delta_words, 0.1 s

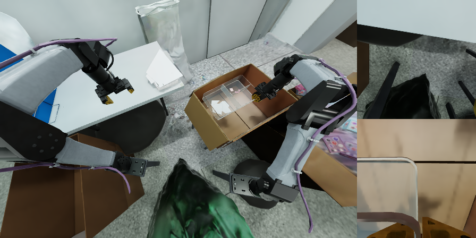R 444 550 359, -16 99 -2, 46 6 -89, 2. L -318 403 309, -7 99 10, 83 1 56, 92. Camera 559, -6 92 40, 100 6 0

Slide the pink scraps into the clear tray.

R left 2 down 75 near 4 tipnear 4 ccw 4 close 2 L right 0 tipaway 0 open 1
